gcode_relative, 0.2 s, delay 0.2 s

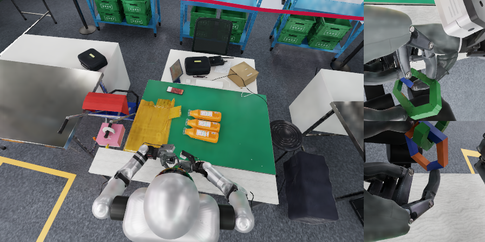R 288 19 139, -58 81 -3, 73 51 -46, 50, tips 14 91 129, 8 142 142, -4 97 79, -24 102 82, -45 98 76. L 291 25 215, -80 -58 -19, -59 80 6, 43, tips -2 -94 126, -6 -139 144, -11 -95 78, -31 -98 78, -52 -94 71. Camera -85 -23 1341, 54 2 -84, 8 -100 3

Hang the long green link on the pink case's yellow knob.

T1 G91 G1 X1.3 Y-1.4 Z0.6 A0.0 B0.0 C0.0 S62.2
T1 M100 (thumb) -1.1 -5.2 2.8
T2 G91 G1 X0.0 Y0.0 Z0.0 A0.0 B0.0 C0.0 S0.0
